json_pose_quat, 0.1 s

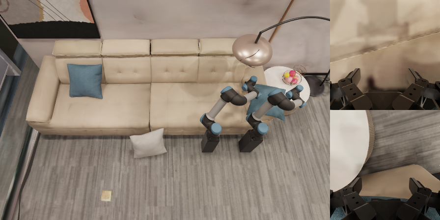R 403 -642 542, 2 8 -100, -97 24 0, 85. L 514 -222 534, -4 -11 -99, 96 -28 -1, 85. Camera -959 813 2968, 46 0 -89, -1 -100 0
{"right": {"position": [0.403, -0.642, 0.542], "rotation": [0.032, -0.615, 0.787, 0.024], "gripper": 0.085}, "left": {"position": [0.514, -0.222, 0.534], "rotation": [0.032, 0.799, 0.599, -0.047], "gripper": 0.085}}

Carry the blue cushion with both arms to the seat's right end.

{"right": {"position": [0.424, -0.637, 0.550], "rotation": [0.032, -0.617, 0.786, 0.024]}, "left": {"position": [0.532, -0.225, 0.542], "rotation": [0.034, 0.800, 0.598, -0.049]}}
